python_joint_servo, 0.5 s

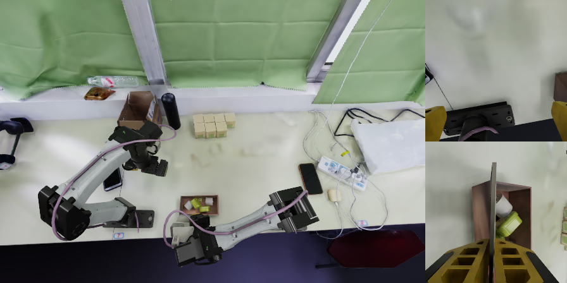R joints 110 100 65 -47 40 7, -10 37 98, 57 32 -76, 79 6 61, 4. L joints -30 71 62 -82 0 -20, 159 218 162, -1 1 -100, -17 -98 0, 94. Camera -139 -20 967, 47 -1 -88, 1 -100 1
right.servo_j([1.912, 1.747, 1.135, -0.816, 0.697, 0.120])
right.gripper.move(0.004)
left.servo_j([-0.526, 1.244, 1.088, -1.424, 0.000, -0.347])
left.gripper.move(0.094)

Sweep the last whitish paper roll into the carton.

right.servo_j([1.921, 1.761, 1.142, -0.719, 0.630, 0.122])
right.gripper.move(0.000)
